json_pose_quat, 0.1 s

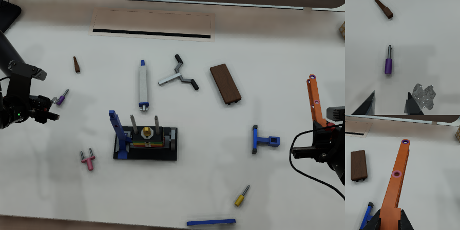R 403 -288 205, 86 8 -50, 10 -99 2, 18. L 479 330 102, 61 -17 -77, -27 -96 0, 31. Camera 149 0 765, 42 2 -91, 5 -100 0
{"right": {"position": [0.403, -0.288, 0.205], "rotation": [0.018, -0.864, -0.050, -0.500], "gripper": 0.018}, "left": {"position": [0.479, 0.330, 0.102], "rotation": [0.046, 0.933, -0.129, 0.333], "gripper": 0.031}}

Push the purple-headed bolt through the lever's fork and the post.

{"right": {"position": [0.332, -0.289, 0.210], "rotation": [0.028, -0.878, -0.066, -0.474], "gripper": 0.000}, "left": {"position": [0.502, 0.337, 0.068], "rotation": [0.051, 0.934, -0.140, 0.324], "gripper": 0.032}}
